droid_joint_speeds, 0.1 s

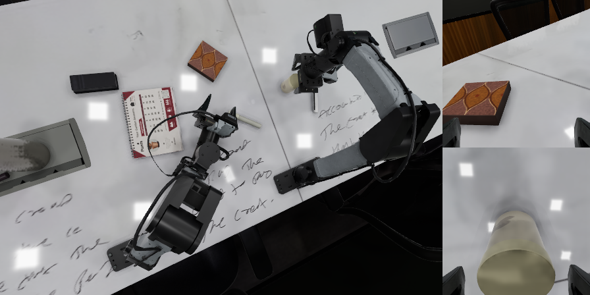R joints -13 104 78 -64 0 94, 318 -362 74, -1 0 -100, -96 29 1, 78. L joints -53 123 38 81 -12 9, 319 -78 84, 75 -66 -6, -66 -73 -17, 84. Camera 210 136 775, -2 -23 -97, -35 -91 22

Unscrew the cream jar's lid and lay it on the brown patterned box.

[0.00, 0.00, 0.00, 0.00, 0.00, 0.00, 0.25, 0.00, 0.00, 0.00, 0.00, 0.00, 0.00, 0.13]
